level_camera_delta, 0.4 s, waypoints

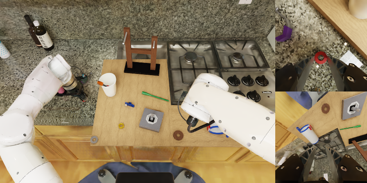R 223 633 372, 26 87 42, -83 -3 56, 30. L -316 876 566, 14 98 12, 69 -1 -72, 35. Camera 877, -2 82 57, 100 3 0

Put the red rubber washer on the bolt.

R500500500500500500501 L553391431500500500495
